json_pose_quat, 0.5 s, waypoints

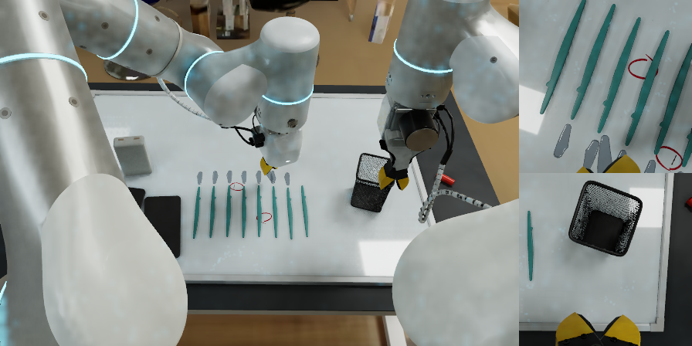R 570 -240 178, -1 0 -100, -1 -100 0, 16. L 722 -19 53, 0 2 -100, -27 96 2, 7. Camera 61 34 836, 64 -3 -77, -3 -100 1
{"right": {"position": [0.570, -0.240, 0.178], "rotation": [0.001, -1.000, 0.007, 0.003], "gripper": 0.016}, "left": {"position": [0.722, -0.019, 0.053], "rotation": [0.001, -0.134, 0.991, 0.008], "gripper": 0.007}}

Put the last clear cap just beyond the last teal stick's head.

{"right": {"position": [0.571, -0.240, 0.178], "rotation": [0.002, -1.000, 0.006, 0.003]}, "left": {"position": [0.741, -0.102, 0.049], "rotation": [0.003, 0.009, 1.000, 0.001], "gripper": 0.000}}
